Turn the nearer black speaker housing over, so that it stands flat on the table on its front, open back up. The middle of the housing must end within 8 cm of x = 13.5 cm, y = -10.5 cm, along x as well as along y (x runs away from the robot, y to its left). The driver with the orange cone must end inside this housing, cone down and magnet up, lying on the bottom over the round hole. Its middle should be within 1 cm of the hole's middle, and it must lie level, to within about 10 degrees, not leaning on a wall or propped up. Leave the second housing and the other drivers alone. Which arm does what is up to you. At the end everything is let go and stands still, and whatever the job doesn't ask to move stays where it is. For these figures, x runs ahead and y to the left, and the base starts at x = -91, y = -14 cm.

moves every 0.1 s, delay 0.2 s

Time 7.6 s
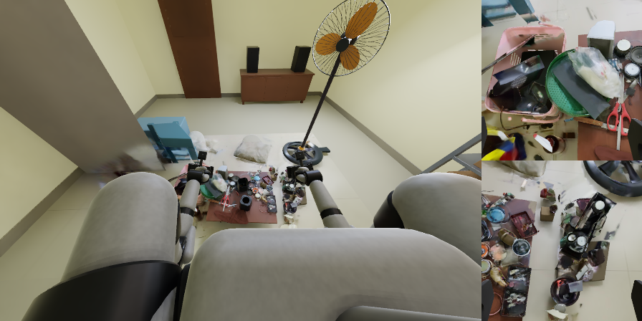C546 R583658385512565575598480501089e574606267 L440657384484565574597524500089e454605267

B519502499
B519502499
B519502499
B519503498
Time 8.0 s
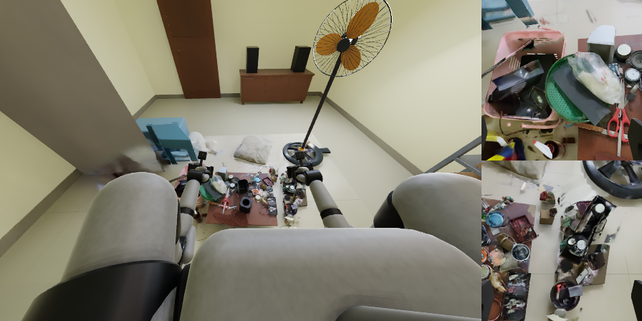C546 R583657383513565575598480500089e573605265 L440657383484565574597524500089e453604266

B519503498
B519503498
B519503499
B519502499
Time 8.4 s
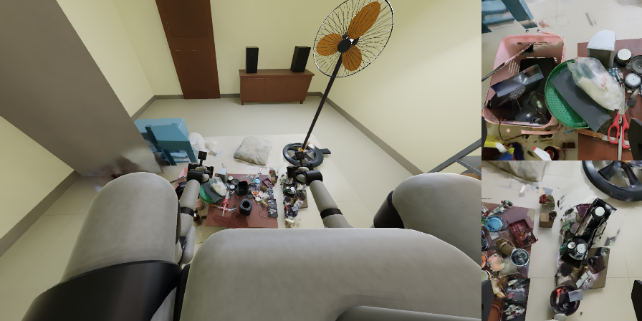C546 R584654381513565575598480500089e574602263 L441654382484565574597524500089e454601264

B519502499
B519502499
B519503499
B519503499
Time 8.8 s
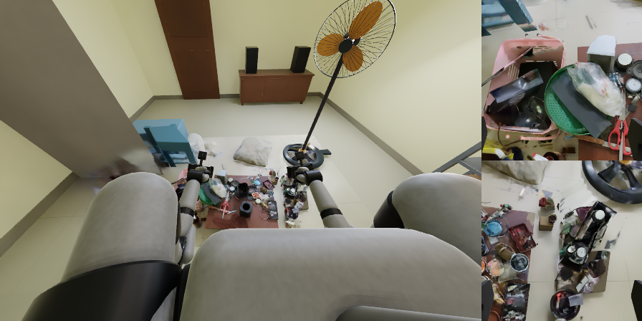C545 R585656384512565575598480501089e576604267 L442656384484565574597524501089e456603267

B519503499
B519502498
B519502498
B519502498
